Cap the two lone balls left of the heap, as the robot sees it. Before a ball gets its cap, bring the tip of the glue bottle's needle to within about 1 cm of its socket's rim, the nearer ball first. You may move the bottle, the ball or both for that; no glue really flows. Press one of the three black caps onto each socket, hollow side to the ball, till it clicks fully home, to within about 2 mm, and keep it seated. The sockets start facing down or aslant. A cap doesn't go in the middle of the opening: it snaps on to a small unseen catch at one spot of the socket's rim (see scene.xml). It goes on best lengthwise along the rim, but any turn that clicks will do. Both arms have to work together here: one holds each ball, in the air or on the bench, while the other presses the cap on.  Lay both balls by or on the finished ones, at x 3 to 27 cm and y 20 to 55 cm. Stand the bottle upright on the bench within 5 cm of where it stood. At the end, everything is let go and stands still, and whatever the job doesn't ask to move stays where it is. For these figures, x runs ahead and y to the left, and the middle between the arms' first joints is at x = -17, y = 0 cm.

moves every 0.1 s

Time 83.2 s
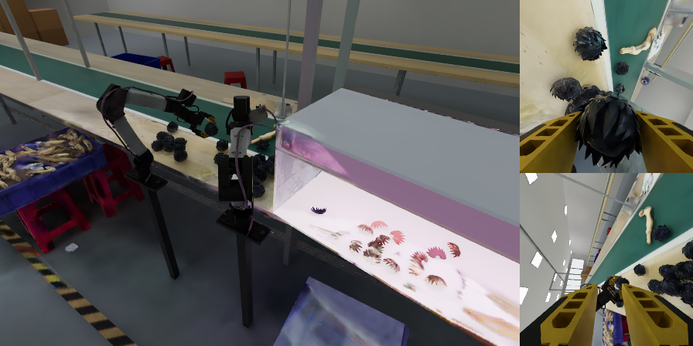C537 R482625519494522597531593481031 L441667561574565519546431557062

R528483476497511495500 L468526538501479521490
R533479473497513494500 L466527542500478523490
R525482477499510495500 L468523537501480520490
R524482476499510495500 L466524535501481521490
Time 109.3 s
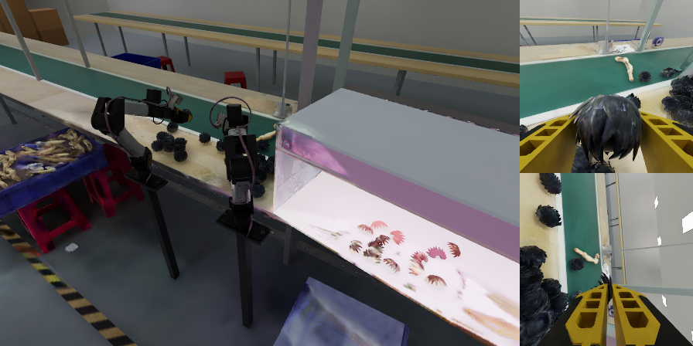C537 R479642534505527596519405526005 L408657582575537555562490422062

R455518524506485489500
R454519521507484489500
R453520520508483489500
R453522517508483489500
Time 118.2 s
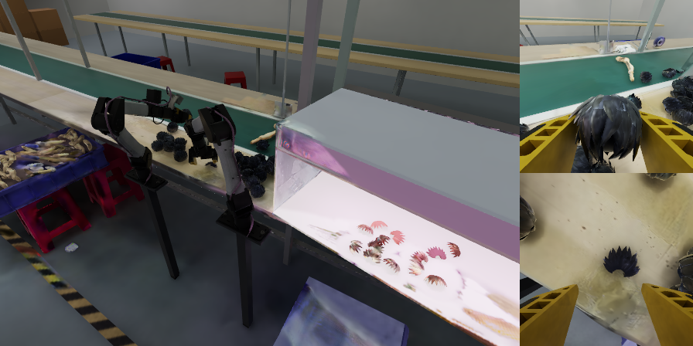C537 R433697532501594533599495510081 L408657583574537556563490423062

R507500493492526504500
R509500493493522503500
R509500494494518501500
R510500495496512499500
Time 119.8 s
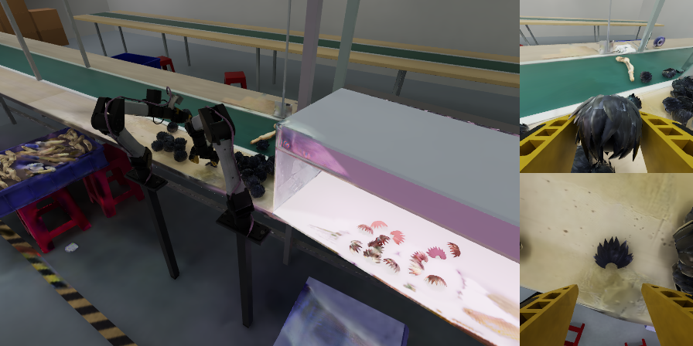C537 R435697531505597525598500482081 L408657583574537556563490423062

hold
R500501502499499500500
R501503503497500501500
R504506507493500502500
R506509509490500503500
R506511509486500504500
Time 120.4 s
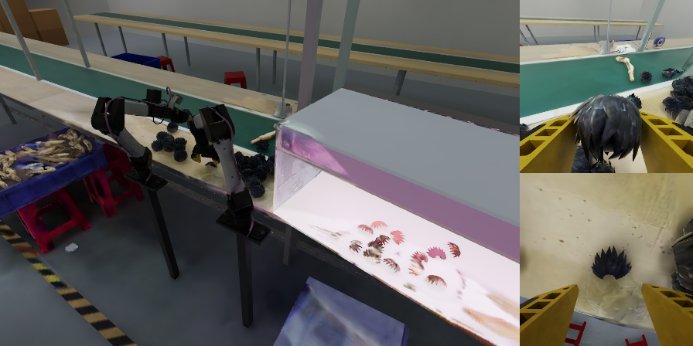C537 R437698535505598521598500480081 L408657583574537556563490423062

R505512507484499505500
R503513503483498505500
R503513499483498505500
R501514494486498505500
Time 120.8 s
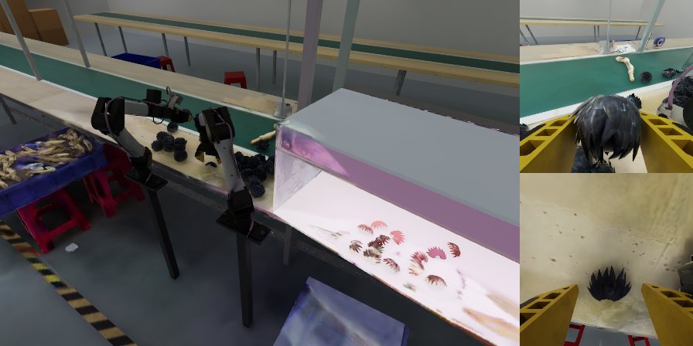C537 R439702541502599510598500478081 L408657583574537556563490423062

R500514492488498504500
R498513490492498503500
R496512492494498503500
R496510493496498503500
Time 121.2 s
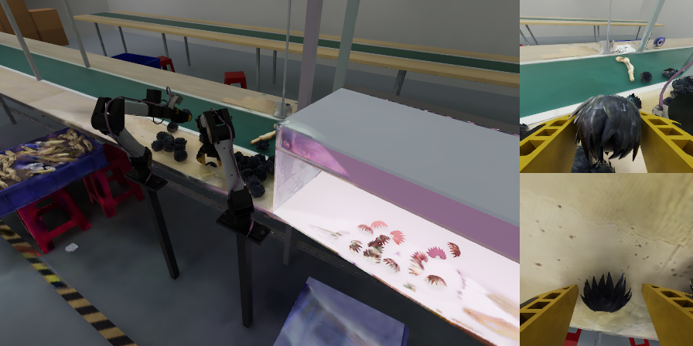C537 R440706540501600502598500479081 L408657583574537556563490423062

R496510493497499503500
R496509494497499502500
R497509494498499502500
R497508494497499502494
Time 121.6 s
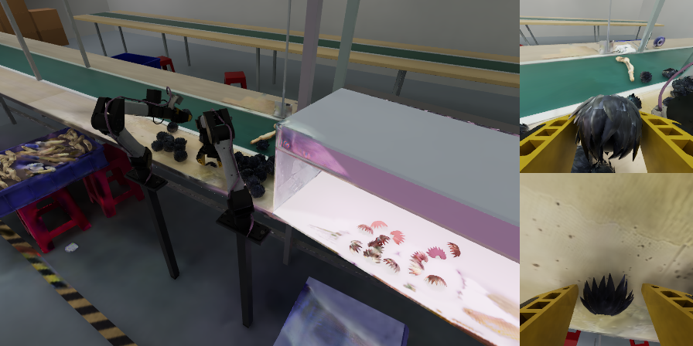C537 R439707540500600502598500479080 L408657583574537556563490423062

R497507494498499502494
R497506494497499502495
R497506493497499502500
R498506493497499502500
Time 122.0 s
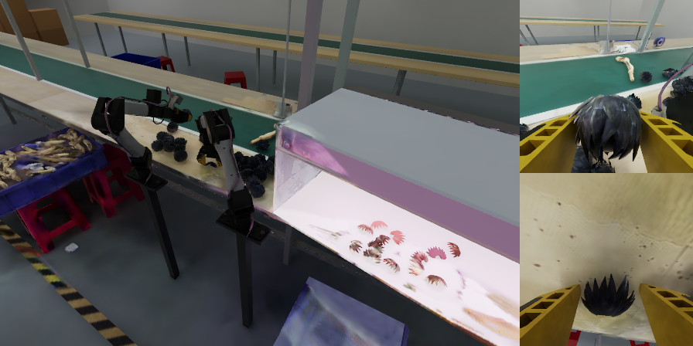C537 R439707540500600502598501479075 L408657583574537556563490423062

R498506494
R499506494498499501494
R499506494498500501494
R499506494498500501491
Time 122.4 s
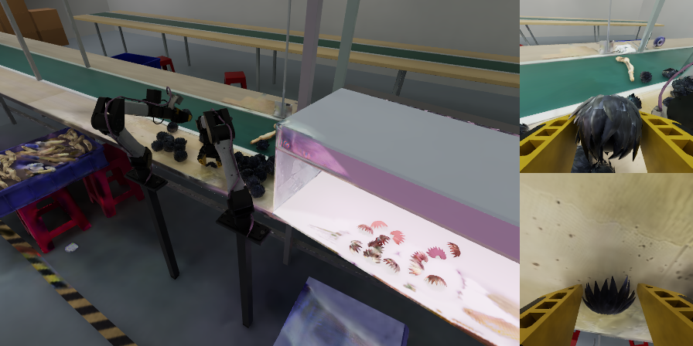C537 R439707540500600502598501480068 L408657583574537556563490423062

R498506494497500501494
R498506494
R499506494
R498506495
R498506496
R498506495498500501494
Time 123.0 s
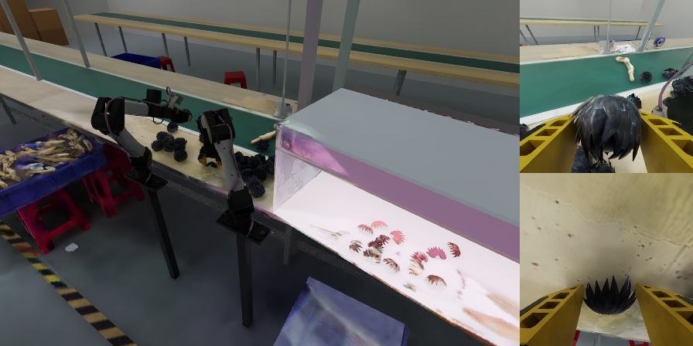C537 R440707540500600502598501480065 L408657583574537556563490423062

R498506496498500501494
R498505496498500501494
R499505496498500501504
R499505495
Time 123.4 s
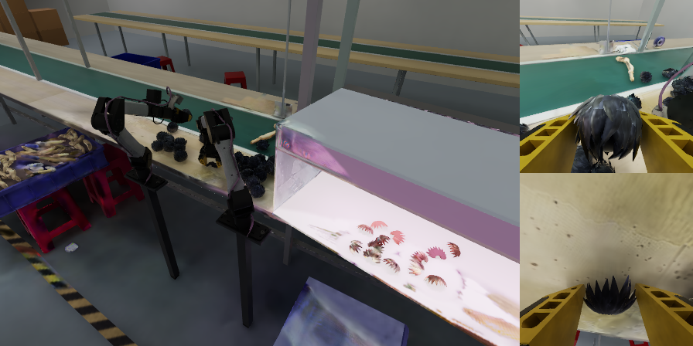C537 R440707540500600502598501480063 L408657583574537556563490423062

R499506496
R499506495
R499506495
R499504495
R499503495
R499498495498501500500
R499493496500501500500
R499485497505501499500
R499478498510501497500
R499474498512501496500
R498471503514501496500
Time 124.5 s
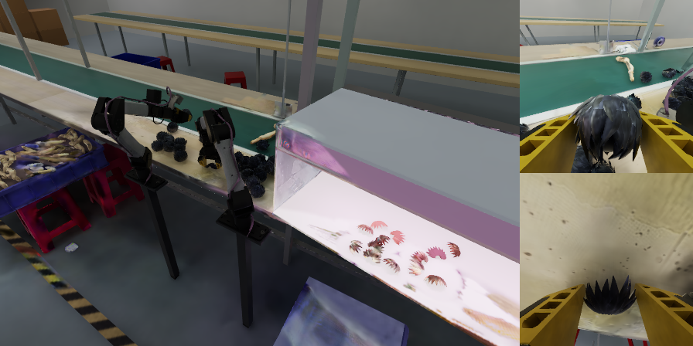C537 R440707536501600504598500481063 L408657583574537556563490423062

R499471509513501497500
R500471513512502498500
R500472515511502499500
R500473513510502499500
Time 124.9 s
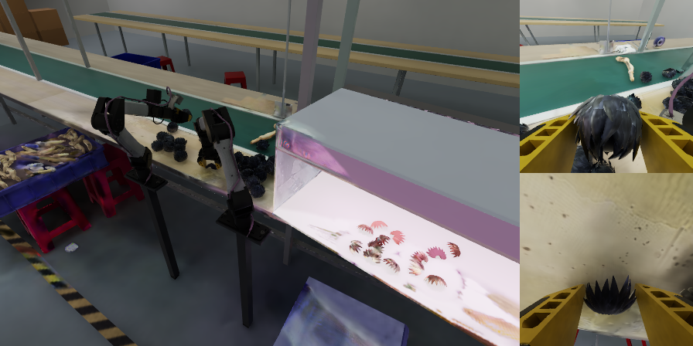C537 R440706536503600506598499481063 L408657583574537556563490423062

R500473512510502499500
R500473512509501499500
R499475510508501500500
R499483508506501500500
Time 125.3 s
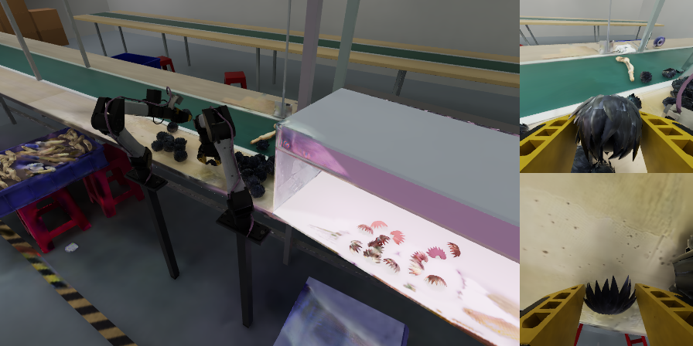C537 R440701538503599513598499480061 L408657583574537556563490423062

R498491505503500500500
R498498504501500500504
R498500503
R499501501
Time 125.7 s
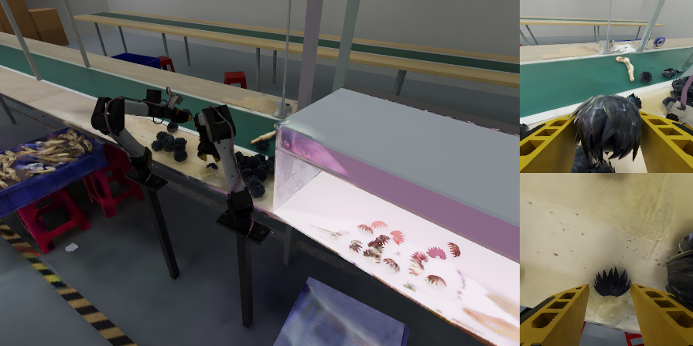C537 R440699539503599515598500479053 L408657583574537556563490423062

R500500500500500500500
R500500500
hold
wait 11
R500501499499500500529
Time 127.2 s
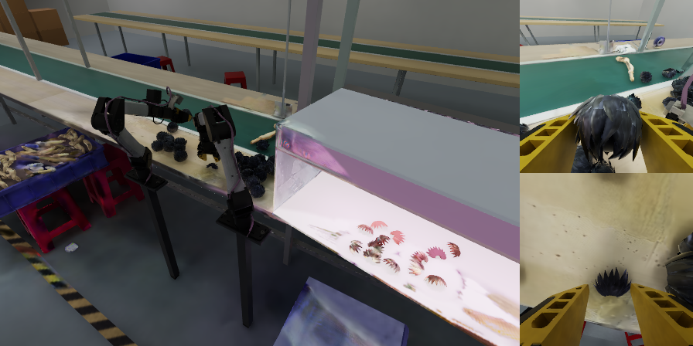C537 R439698540503599516598500479059 L408657583574537556563490423062

R501502498498500501529
R502503496496500501516
R503505493493500502500
R504507491491500503500
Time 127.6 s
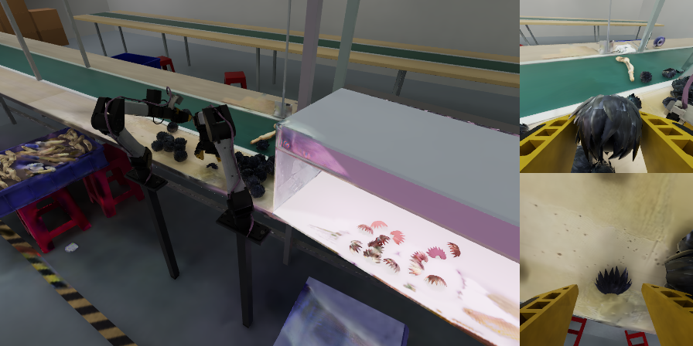C537 R439697539502599515598501480081 L408657583574537556563490423062

R504510489489500503500
R506515488487500503500
R507517488487500503500
R507519489489500502500
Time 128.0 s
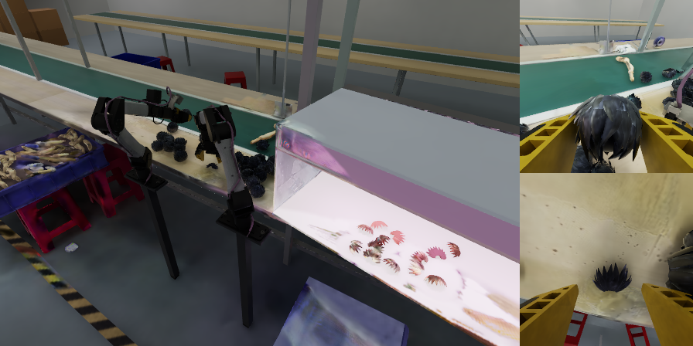C537 R440699538500600507598502478081 L408657583574537556563490423062

R505520490491499502500
R503521492493499501500
R503522493494499501500
R504521494495499501500
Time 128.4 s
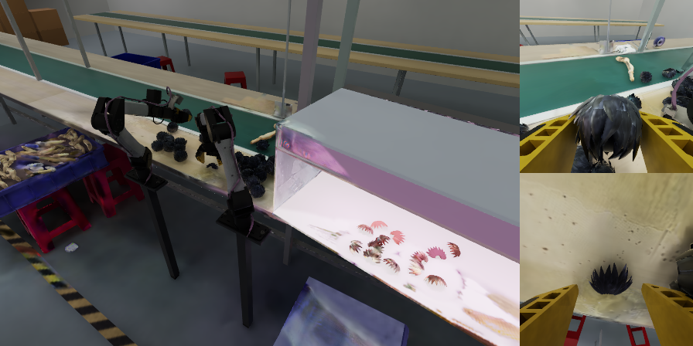C537 R440701537499600504598501479081 L408657583574537556563490423062

R503521494496499501500
R504522494496500501500
R504521494496500500500
R504521495496500500500
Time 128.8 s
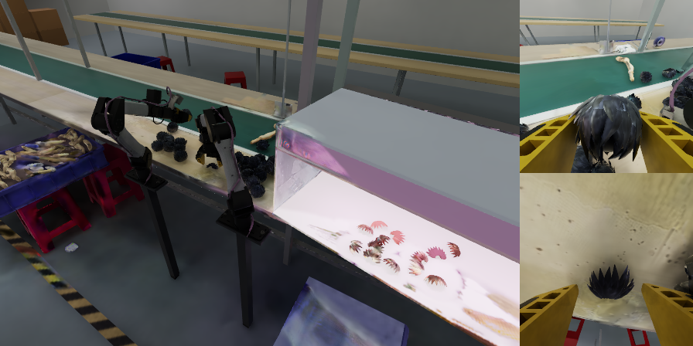C537 R440703536499600504598502479081 L408657583574537556563490423062

R504521495496500500500
R504520494495500500500
R505519493495500500500
R505517493495500500500
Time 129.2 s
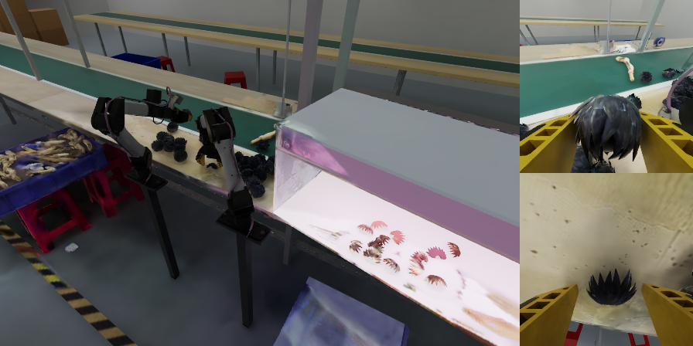C537 R440705537499600503598501479081 L408657583574537556563490423062

R505515494496500501500
R505515494496500501500
R505515493496500501500
R504512494496500500500
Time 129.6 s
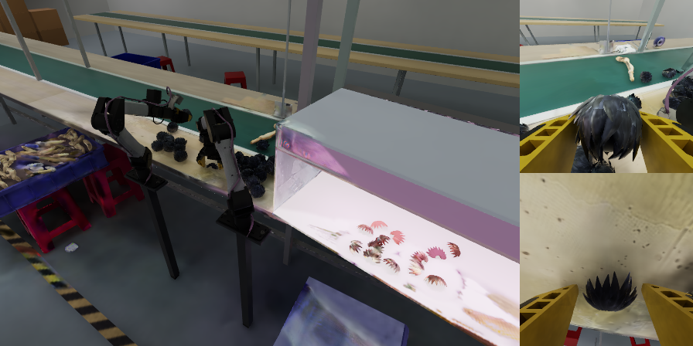C537 R440707536499600502598502478081 L408657583574537556563490423062

R502508496
R502507496
R502507496
R503507496
R503507497
R503507497
R503507497
R503507497
R503507497
R503507497
R503507497
R502506497
R502506497498500499494
R502505498498500499494
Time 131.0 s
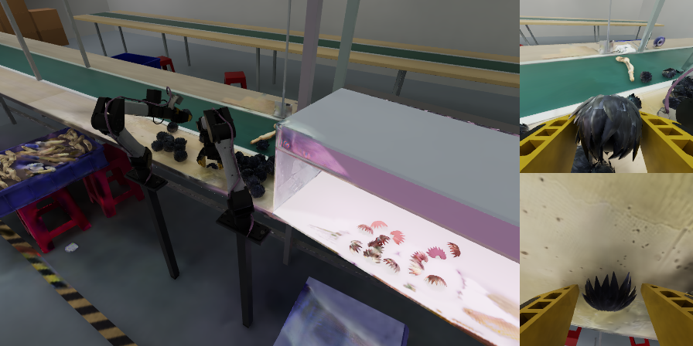C537 R441707536499600502598502479078 L408657583574537556563490423062

R502505498498500500488
R500504498499499500488
R498504499499499500488
R497504498499499500488
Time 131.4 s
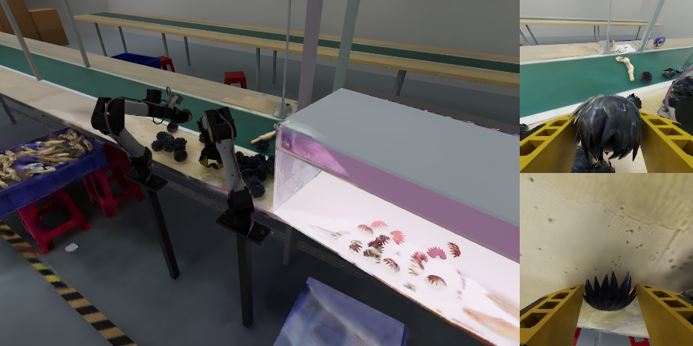C537 R442707536499600501598501478065 L408657583574537556563490423062

R497504498499499500488
R497504499499499500488
R497504499499500500489
R498504499499500500494
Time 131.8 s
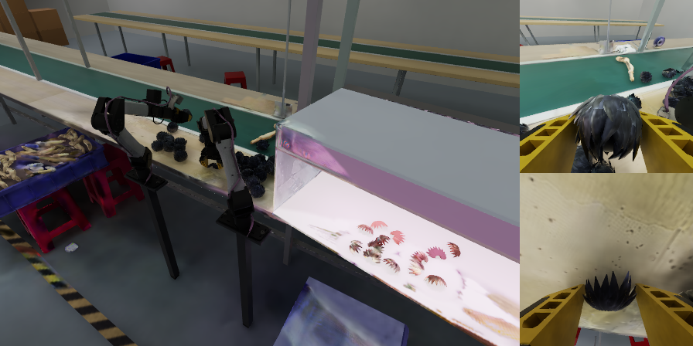C537 R442707536499600501598501478063 L408657583574537556563490423062

R498504500499500500494
R499504500499500500494
R499504499499500500504
R499504499
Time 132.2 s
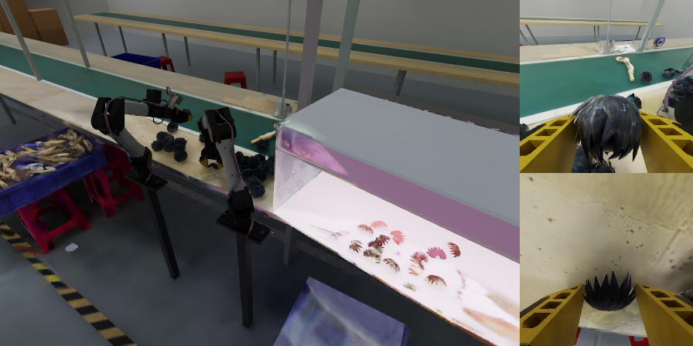C537 R442707536499600501598501478063 L408657583574537556563490423062

R499504499
R499504499
R499504499
R499504499
R499504499
R499504499
R499504499
R499504499
R499504499
R499504499
R499504499
R499504499
R499504499
R499504499
R499504499
R499504499
R499502499
R499501499
R499496499501500500500
R499492500502500500500
R499485501507500498500
R499477501512500497500
R499474500514500496500
R499471502514501496500
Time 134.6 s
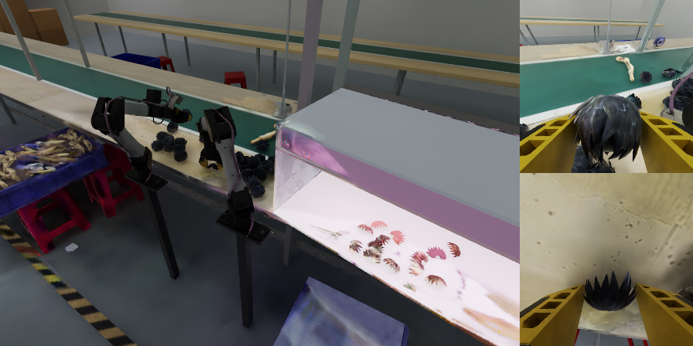C537 R442707535501600505598500480063 L408657583574537556563490423062

R498471506512501497500
R499472509511502499500
R500472509510502500500
R500473508509502500500
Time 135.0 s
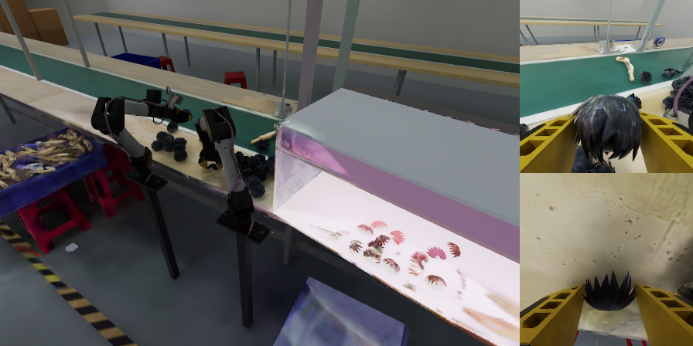C537 R442707534504600507598498480063 L408657583574537556563490423062

R500473508509501500500
R499473508508501500500
R499475507508501501500
R498481505506501501500
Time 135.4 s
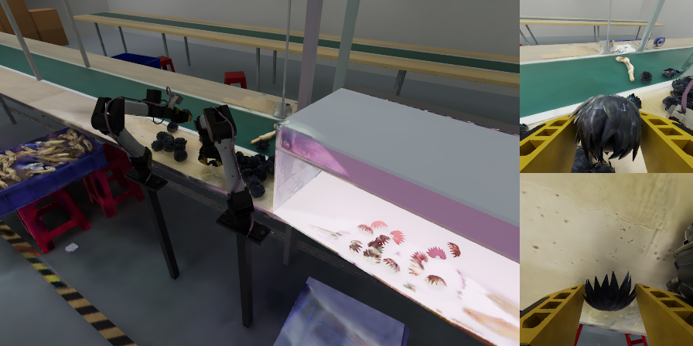C537 R442701536504599513598499479063 L408657583574537556563490423062

R499490503
hold
R500503499
R500503499
R500503499
R500503499
R500503499
R500503499
R500503499
R500503499
R500503499
R500502500
R499502500
hold
R497495500501499502500
R495488499502498504500
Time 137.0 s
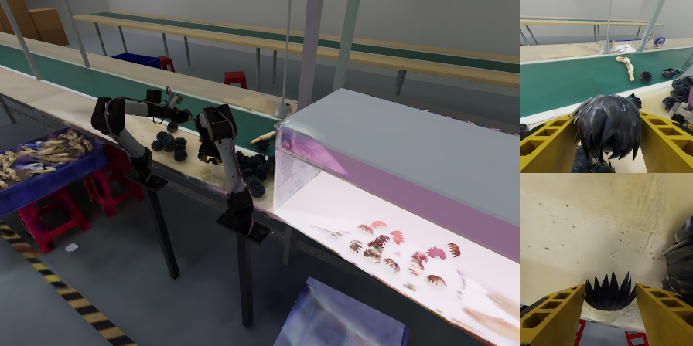C537 R442699536503599516598500478063 L408657583574537556563490423062

R494473498506495508500
R494458498509493512500
R495455501510493512500
R499449508514491516500
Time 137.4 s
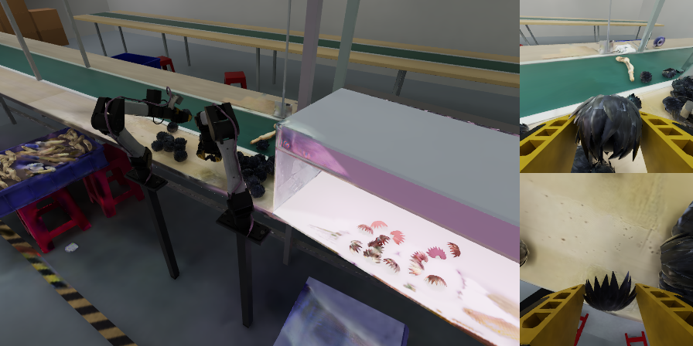C537 R440693534496598519598507483063 L408657583574537556563490423062

R504452509515489517500
R512457508515487519500 L505499495500503501490
R511455510517486520500 L511499490501506501490
R507458510518485520500 L521499481501511501490
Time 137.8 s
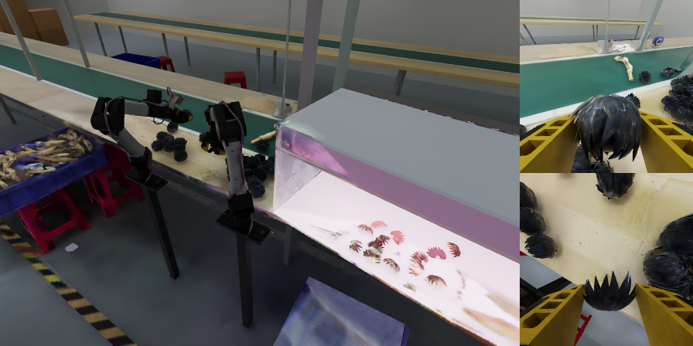C537 R445682535477593530596526493063 L410657581575538554561490422062

R504460508519485519500 L529498473503515501490
R501467507517486516500 L527497474503514501490
R501467506517487515500 L527498471503515501490
R501466505518487515500 L527499469503516501490
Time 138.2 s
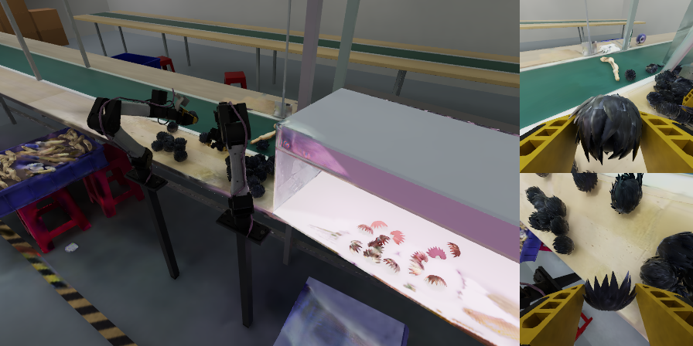C537 R448676535461585537592539506063 L419656574582537543549493413062

R502466504517488514500 L527500468503517501490
R503464502519488514500 L527500466503518501490
R503463502520487515500 L527500465503518501490
R503465500519488514500 L525500466503517501490
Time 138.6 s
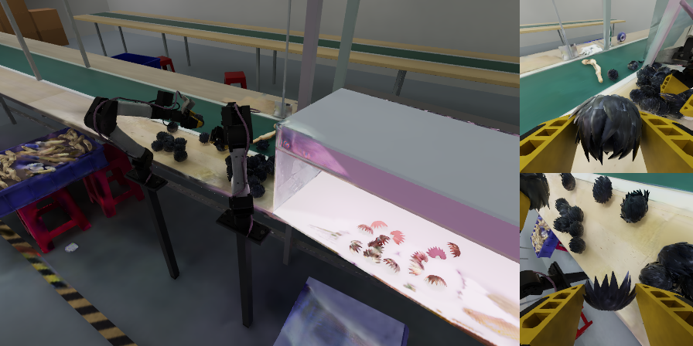C537 R452671535449575542586549517063 L429656564589537528532496405062

R503464499520488514500 L525499465503517501490
R503463498521487514500 L524499464504517501490
R503465497520487514500 L523499466504516501490
R504466497519488513500 L520498470503515501490
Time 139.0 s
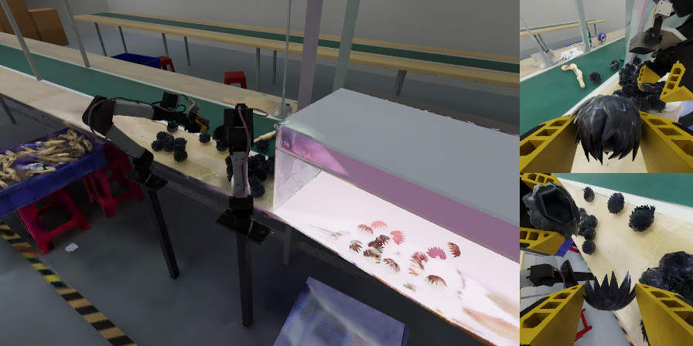C537 R455666533438563547578556529063 L437656552592537512514499401062

R502468496518489511500 L516498476503512500490
R501470495517490509500 L513497480503510500490
R500471495516491508500 L512495483503509500490
R500473496514492507500 L510495486503508499490
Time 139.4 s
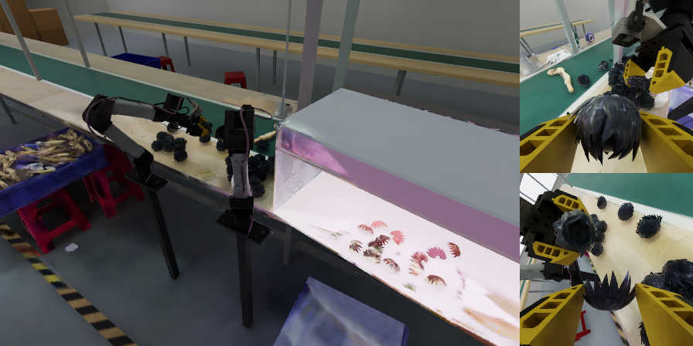C537 R456663532431554548571559538063 L441657546593538503504500400062

R500476497513494506500 L508494491502506499490
R500478497512494505500 L508493492502505499490
R501479497511495504500 L508492492503505499490
R501479498511495504500 L508491492503505499490
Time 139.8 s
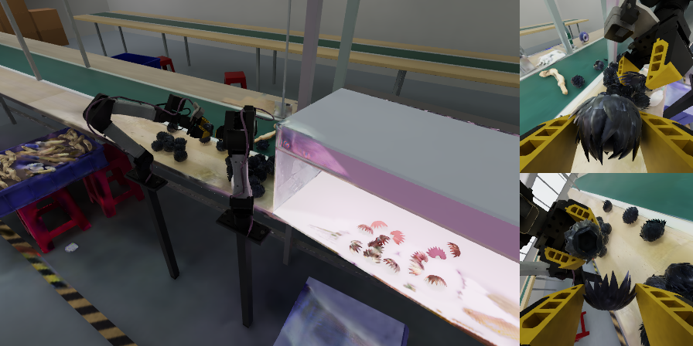C537 R457661531428549548568560542063 L443658542592538499499500400062

R501479497511495504500 L508490493503505498490
R501480497510495504500 L507491495503504499490
R501481498509496503500 L506492497502503499490
R500482498509496503500 L505491499502502499490
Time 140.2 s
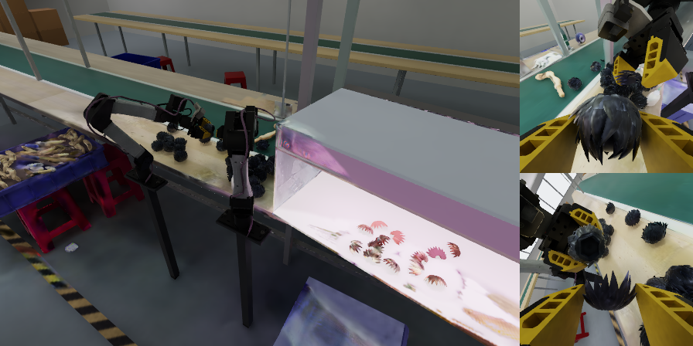C537 R457660531426546548566560544063 L444657541592538497496501400062

R499483499508497502500 L503492500
R499484499508497502500 L503492500
R500484499508497502500 L503492500
R500486499507498501500 L503492500
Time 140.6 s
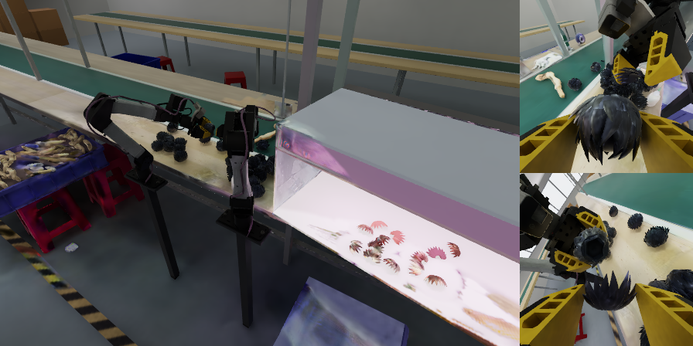C537 R457658531424543549565559548063 L444656541593538496495502400062

R500491499504498501500 L502494500
R499497500 L501498500
hold
hold
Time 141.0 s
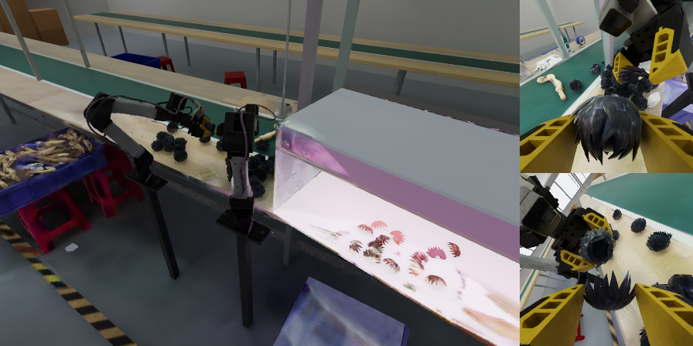C537 R457656530423541549564558551063 L445656541593538496495503400062

R501502501
R501502501
R501502501
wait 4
R498499503
R496497504
R490493508
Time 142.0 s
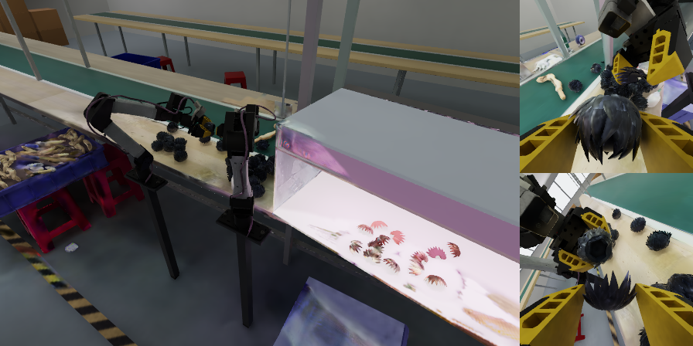C537 R457656531423541549564558551063 L445656541593538496495503400062

R486488513
R482485516499500499500
R480484518
R481486517
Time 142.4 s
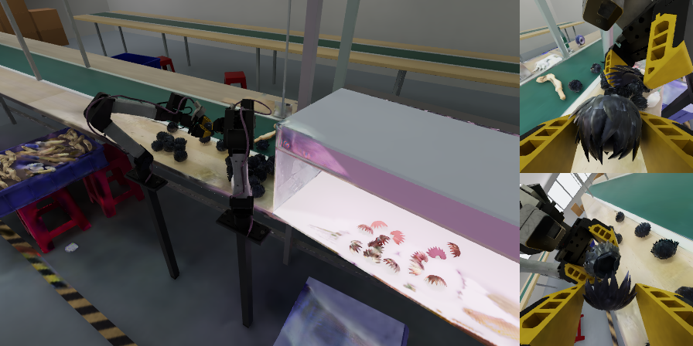C537 R452652535422541548563558552063 L445656541593538496495503400062

R482490515497502498500
R485496512497502499500
R487500511497502499500
R489505507497502499500
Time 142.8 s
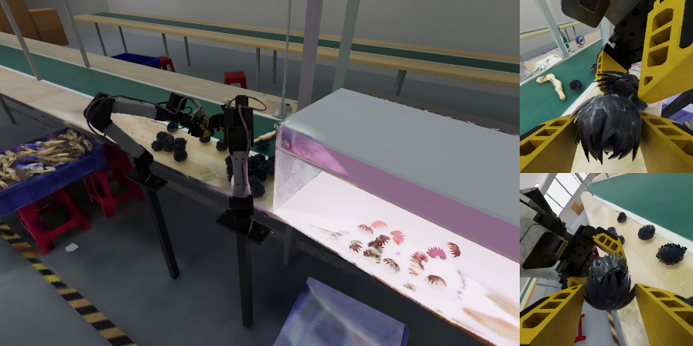C537 R447651538422542546563558552063 L445656541593538496495503400062

R489505507
R490503507
R491504508
R492505508500503499500
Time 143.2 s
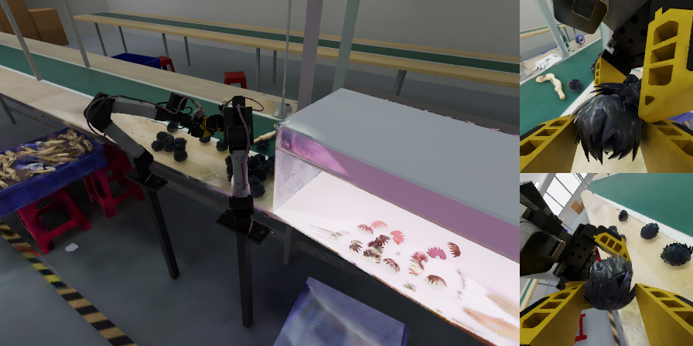C537 R444652539422542546562559552063 L445656541592538496495502400062

R492507507500503499500
R494507506499503499500 L500498500
R493509505
R491510505 L500498499
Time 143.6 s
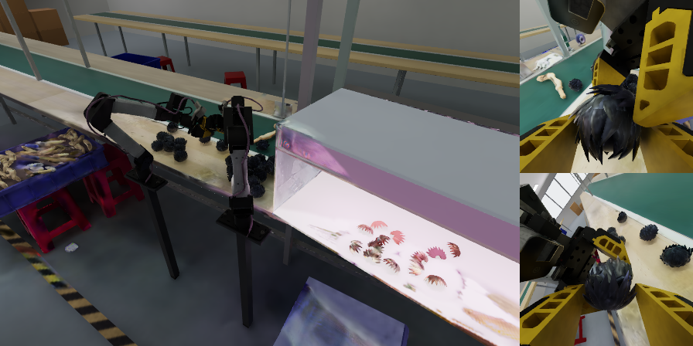C537 R443652540422542547563558551063 L444656541592538497496502400062

R490510505 L501498499
R490510504 L501497498
R491509503 L501497497
R491509502 L501496497500502498490
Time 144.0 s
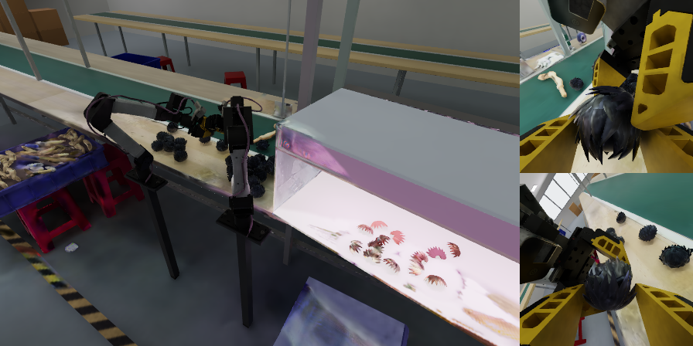C537 R443652541423542548564558551063 L444656542592539498497502400062

R491509501 L501496497500502498490
R491508501 L501496497501502498490
R491508501 L501496497501502498490
R492508500 L502496497501502498490
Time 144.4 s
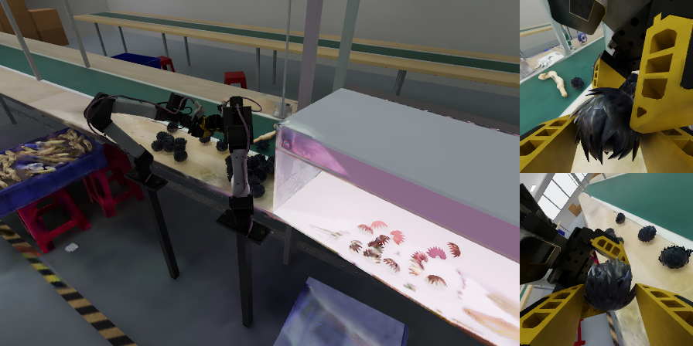C537 R443653542424543549564558550063 L444656542592539498497502400062

R493507499 L502497496501503498490
R494507499 L502496495501503498490
R494507498 L502496495501503498490
R494507498 L502496495501503498490
R494507498 L502496495501503498490
R494507498 L502496495501503498490
R494507498 L502496495501503498490
R494507498 L502496495501503498490
R494507498 L502496495501503498490
R494507498 L502496495501503498490
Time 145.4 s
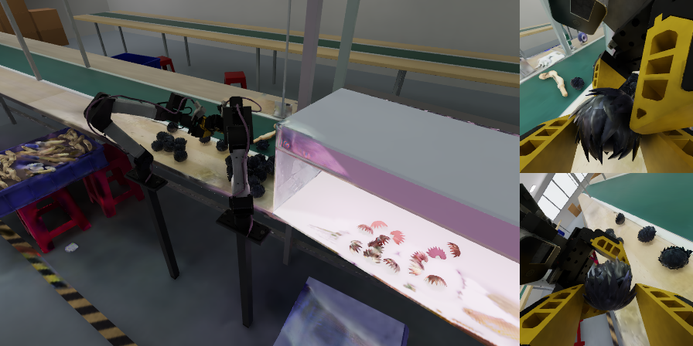C537 R443653542424543549565557550063 L444656542592539499498502400062

R495506498498499500520 L502496495501503498490
R495505498498499500520 L502496495501503498490
R497503497498499500513 L502497496501502498490
R500500494 L500499505
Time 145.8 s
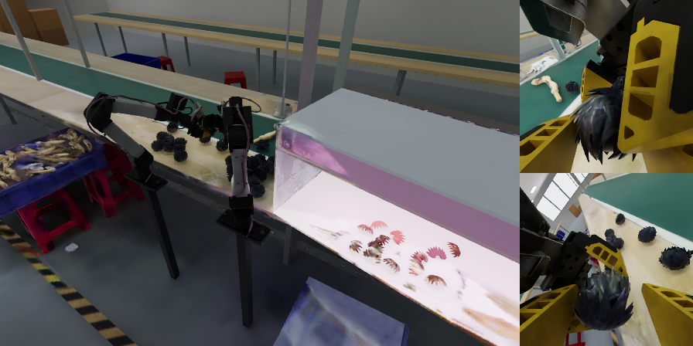C537 R442653542424542549564558550081 L445655539593537492491502400062

R504497493 L499500508501496500490
R507495491 L499500508501496500490
R514490487 L499500508501496500490
R520486484 L499501508501496500490
R527482481499499499500 L498505511499494503490
